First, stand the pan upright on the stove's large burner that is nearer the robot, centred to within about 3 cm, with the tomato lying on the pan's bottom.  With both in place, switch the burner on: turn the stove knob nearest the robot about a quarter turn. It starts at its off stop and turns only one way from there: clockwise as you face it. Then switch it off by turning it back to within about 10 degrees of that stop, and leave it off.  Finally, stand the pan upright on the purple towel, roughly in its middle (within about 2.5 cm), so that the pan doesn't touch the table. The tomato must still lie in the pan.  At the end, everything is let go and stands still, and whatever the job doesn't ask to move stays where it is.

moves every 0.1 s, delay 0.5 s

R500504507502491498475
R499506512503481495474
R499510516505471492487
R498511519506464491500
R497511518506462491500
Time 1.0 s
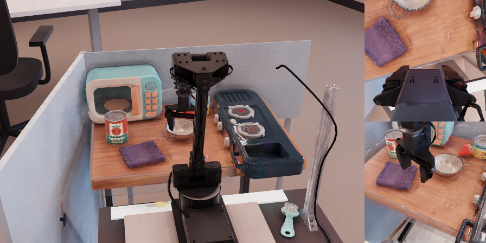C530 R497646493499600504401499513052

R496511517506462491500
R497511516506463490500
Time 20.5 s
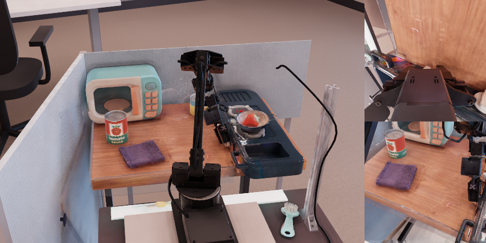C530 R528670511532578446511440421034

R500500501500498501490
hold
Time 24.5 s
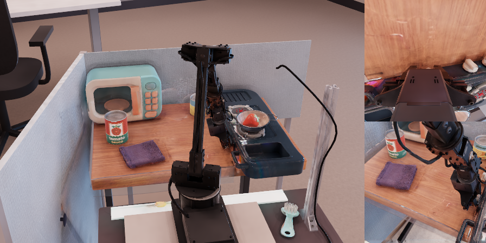C530 R528671512522595520518517403026

R499502503473501495490
R499503502474500495490
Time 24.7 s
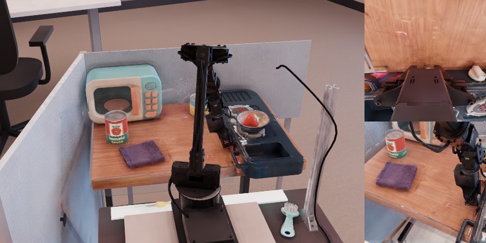C530 R528670512526596494518489402026

R499503502482501496490
R499503503490501498490
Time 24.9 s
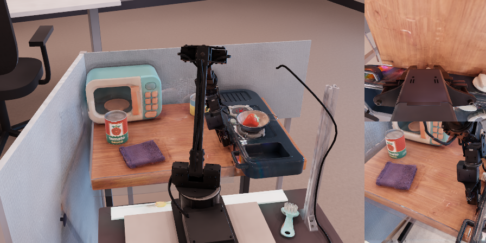C530 R528670511529593478517472405026

R498503502494500499514
R499502502497500499508
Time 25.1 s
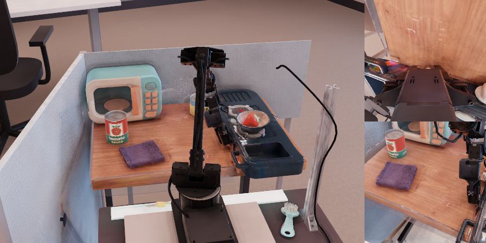C530 R528670511531586458515452413026

R499502501
R499502502
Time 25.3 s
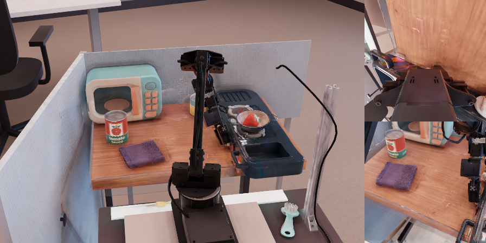C530 R528669511533577445513439422026

R499501502
R499501501
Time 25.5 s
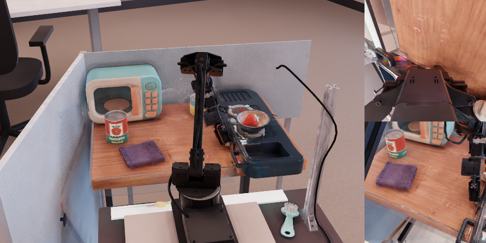C530 R528670511533575442513436424030

hold
hold
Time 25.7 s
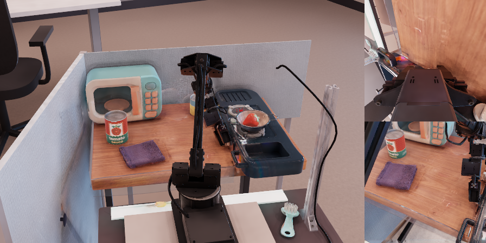C530 R528670511533574441512435425034

hold
hold
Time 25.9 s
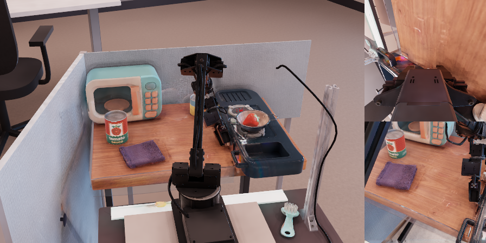C530 R528670511533574441512435425034

R497496503502500500509
R495491506504500501509
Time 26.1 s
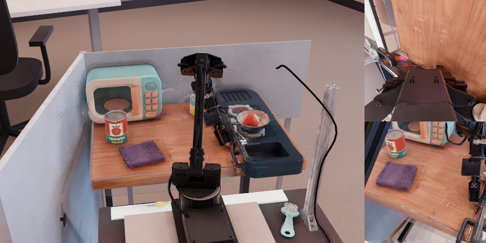C530 R528670511533573441512434426034

R495482507514500503508
R493475508525500504500
R491462501530504506500
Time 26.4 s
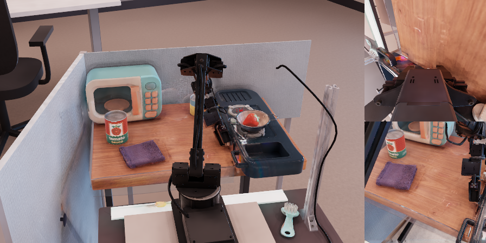C530 R528670511533573441512434426034

R492452497533507507500
R503452492534513507481
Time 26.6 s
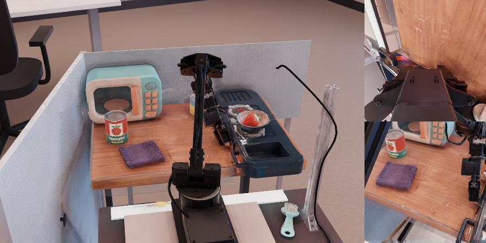C530 R528669511534573440512434426042

R512456489534519507481
R526468488533524506490
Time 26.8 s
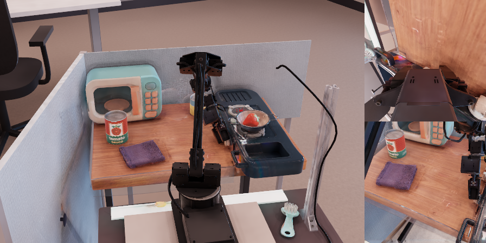C530 R527667513532582453515446417045

R535477490532527505500
R540491492529527504500
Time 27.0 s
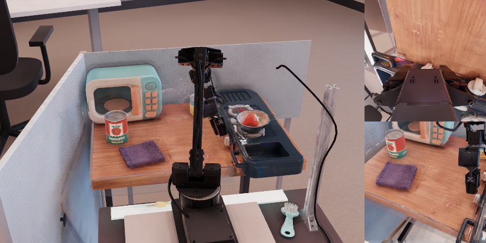C530 R523657513525594476514472405041

R540499494528526503500
R532506495520521503500
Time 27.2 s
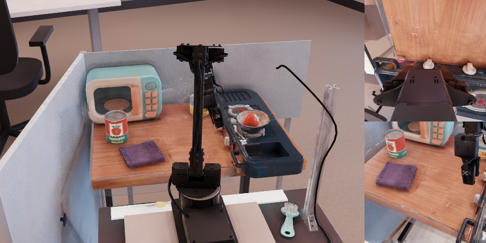C530 R525651511519598496502495400027

R524509498514515502500
R514507500509509501500
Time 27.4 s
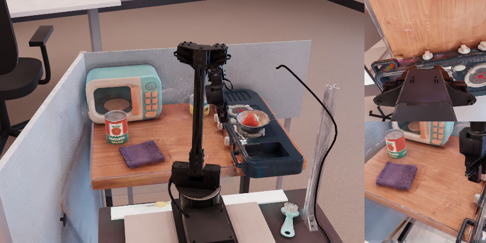C530 R531649510516598514486517402027

R508504499505505500500
R504503498502503500500
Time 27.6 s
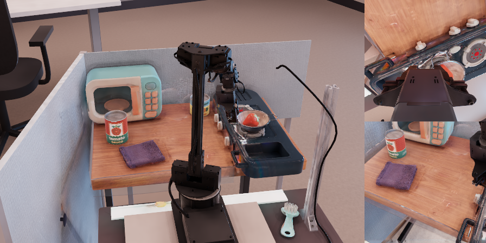C530 R537650510518594529471533410027

R504501498501503501500
R504499498501503501500
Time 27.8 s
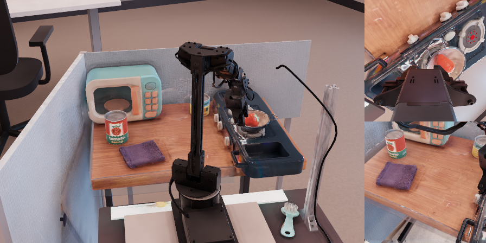C530 R540651511519591536465541416027

R503499498501503501500
R504498498
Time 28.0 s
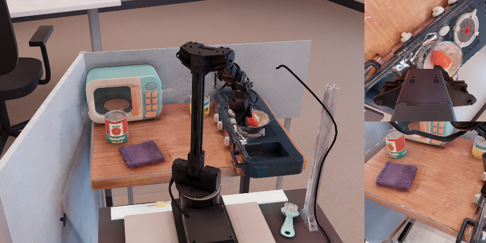C530 R541652511521590539464544418027

R503499498
R503498499
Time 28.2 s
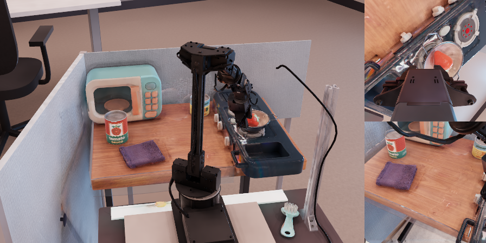C530 R541653511520590538463543418027

hold
hold
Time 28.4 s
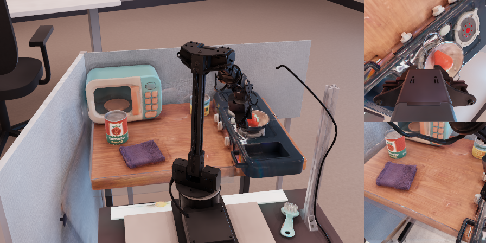C530 R541653511520590538462543418027

hold
hold
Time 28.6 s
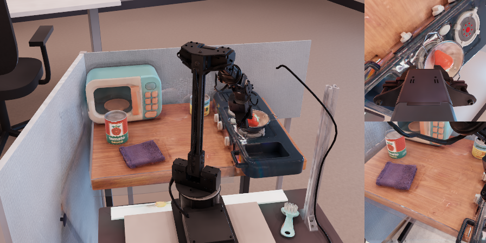C530 R542653511520590538462543419027

R502505504
R504512508
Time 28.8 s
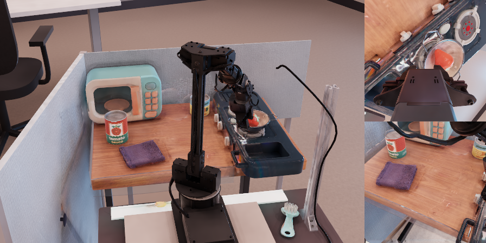C530 R542653511520590538461543419027

R504515509
R504516507
R503511506
R502508504
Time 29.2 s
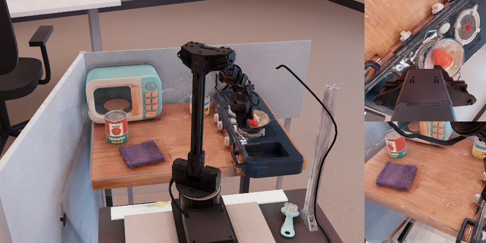C530 R542653511521590539461544419027

R501505502500500500474
R501503501500500500474
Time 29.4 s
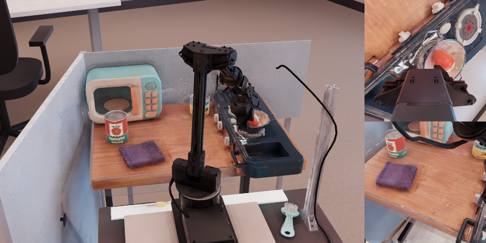C530 R543657513520590538461543419027

R501502501500500500489
R501501501500500500494
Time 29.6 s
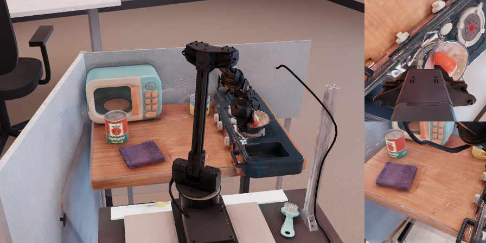C530 R543659513520590538461543419027

R501501501500500500494
R500502501500500500494
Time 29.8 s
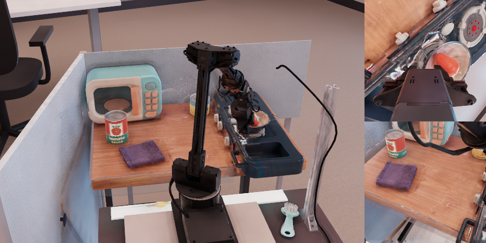C530 R543660514520590538461543419009

hold
R499490500
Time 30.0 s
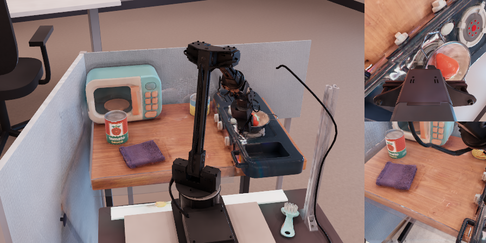C530 R543659514520590539461544419007

R498479499500499500494
R482471495501494499494
R467466492502491499495
R452472487502485498495
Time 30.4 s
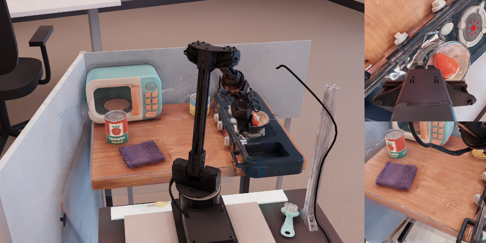C530 R544659514521590539460544419007

R440483485502480499495
R436491484502477499495
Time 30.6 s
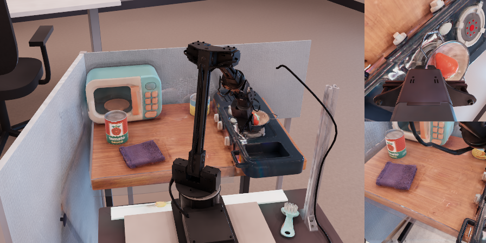C530 R543658514520591537460542419007

R436496484502476499495
R435501483502474500495
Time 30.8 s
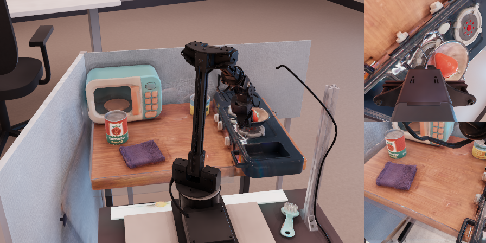C530 R537651511518590539465543417006

R436504482502472499495
R436506482502471499495
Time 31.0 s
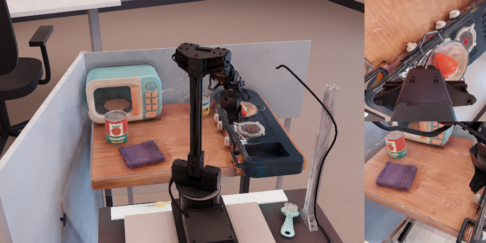C530 R529650509514590541473543414006

R437509481502471500495
R439514481501471500495
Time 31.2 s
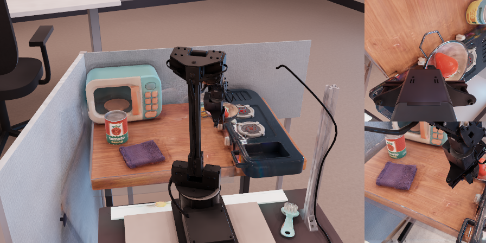C530 R514650505506591541489542410006

R443518481501473500495
R457523484500479500495
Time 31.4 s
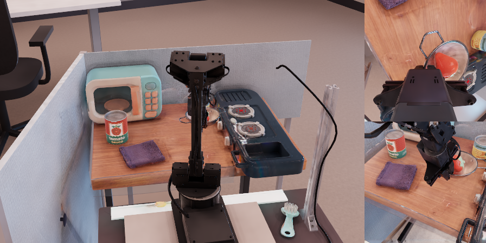C530 R502652501498591542505542409006

R470527486499485499495
R485521492499492499495
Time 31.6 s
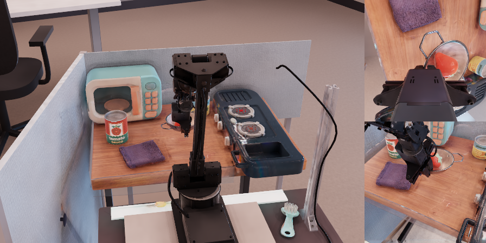C530 R493654499492590542518543411006

R493515494499495499495
R497507497
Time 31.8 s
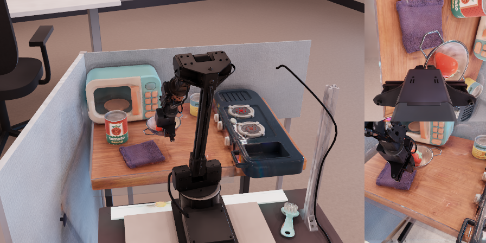C530 R482656497484589543532545417006

R498502497
R498500498
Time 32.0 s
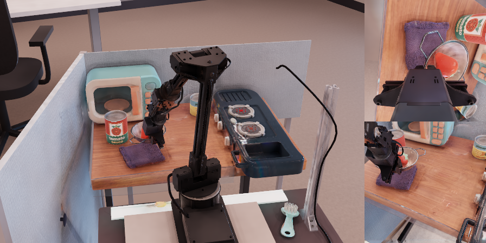C530 R475663495480589540541545421006

R498499498
R497499498
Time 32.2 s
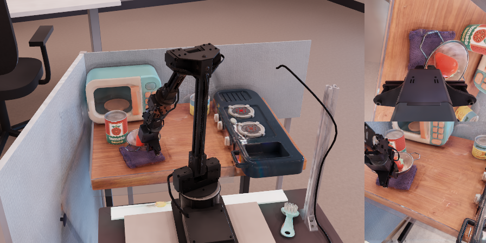C530 R475665495480589540542545421006

R498499498
R498499499
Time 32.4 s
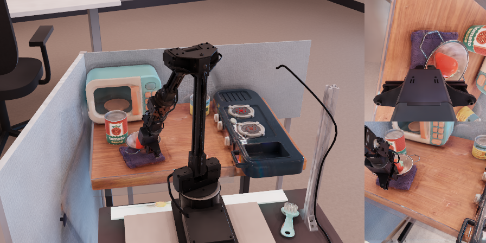C530 R475666494480590539542544421006

hold
hold
hold
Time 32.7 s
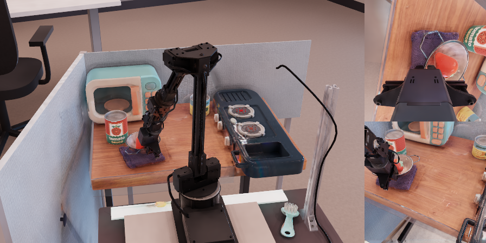C530 R474666494480590539543544421006

hold
R501505502
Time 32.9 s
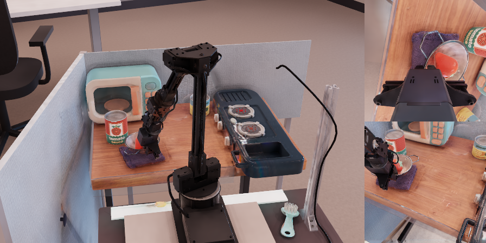C530 R474666494480590539544544421006

R501511505
R502512502
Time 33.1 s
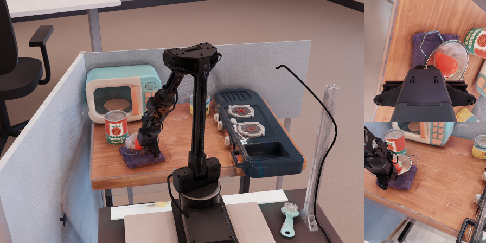C530 R474666494479590539544544422006

R503510500
R502506500499500499516
R502504500499500499516
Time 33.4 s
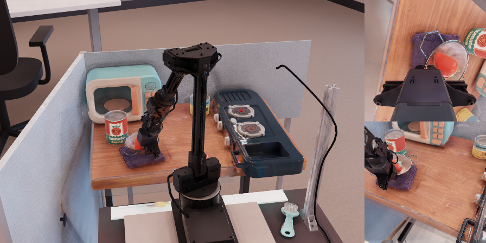C530 R474666494479589540544545422006

R502503500499500499511
R502502500
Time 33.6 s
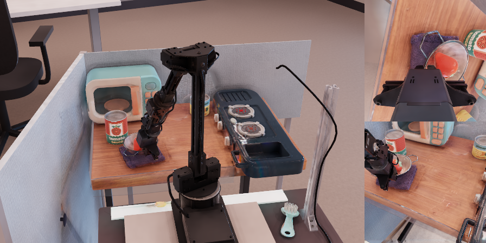C530 R473668495478589540545545423006

R502502500
R502502500
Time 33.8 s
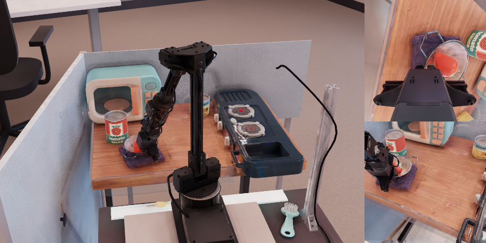C530 R473669495478589540545545423010

hold
hold
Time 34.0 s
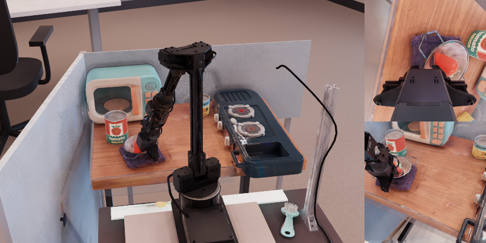C530 R473669495478589540545545423021

hold
hold
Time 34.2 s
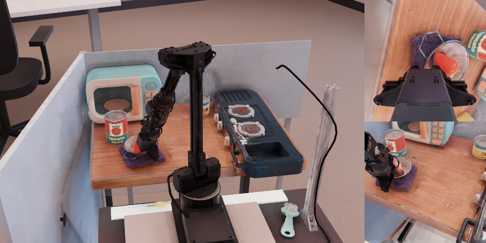C530 R473670494478589539546545423021

hold
hold
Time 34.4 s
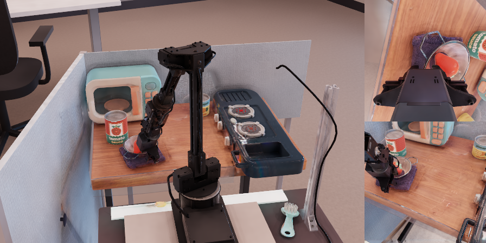C530 R473670494478589539546545423021

hold
hold
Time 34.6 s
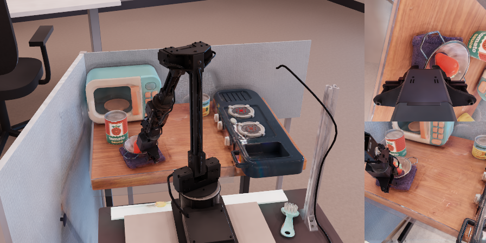C530 R473670495479589539546545423021

hold
hold
